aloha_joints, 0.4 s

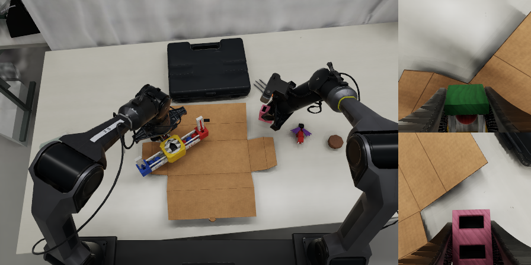R joints -3 115 -74 34 50 -84, 399 -200 79, 13 43 -89, 90 -43 -7, 30. L joints -30 115 -77 5 55 -66, 340 121 71, 6 5 -100, 55 -83 -1, 32. Camera -2 1 868, 39 1 -92, -1 -100 -2
[-0.522, 2.014, -1.341, 0.088, 0.958, -1.146, 0.32, -0.052, 2.012, -1.285, 0.588, 0.876, -1.469, 0.30]

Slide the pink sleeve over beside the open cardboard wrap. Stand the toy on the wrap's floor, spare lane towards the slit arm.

[-0.729, 2.175, -1.564, 0.063, 0.996, -0.903, 0.00, -0.202, 2.042, -1.151, 0.815, 0.835, -1.962, 0.00]
